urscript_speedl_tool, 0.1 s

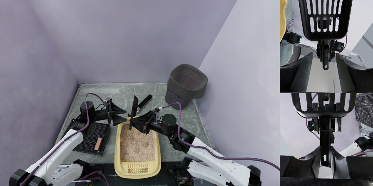R -21 528 240, -86 18 47, 2 95 -32, 22. L -70 545 281, 96 9 26, 0 -95 32, 55. Camera 858, 2 78 63, 100 -3 0

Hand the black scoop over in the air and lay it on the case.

speedl(in_tool([0.000, 0.000, 0.000, 0.00, 0.00, 0.00]), a=5) # right
rq_move(255) # right
speedl(in_tool([-0.021, -0.004, 0.046, 0.00, -0.02, 0.01]), a=5) # left
rq_move(94) # left
